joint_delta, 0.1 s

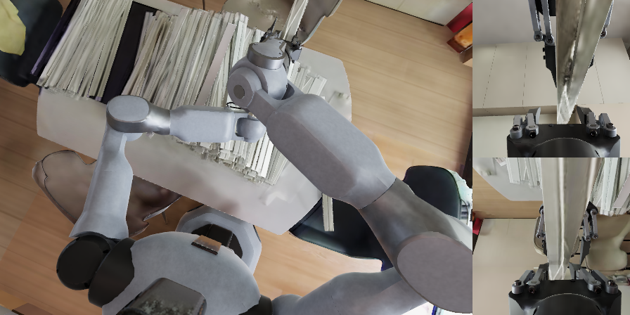R joints -111 -73 100 89 -21 10 -68, 656 5 445, 82 0 -58, 0 100 -1, 33. L joints 164 69 -108 -82 -44 -27 -81, 706 19 419, 82 0 57, 1 -100 -1, 59. Camera 215 -31 1001, 18 7 -98, 37 -93 0

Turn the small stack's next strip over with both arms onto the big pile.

R500493502490501500499487 L480502487487481519507497
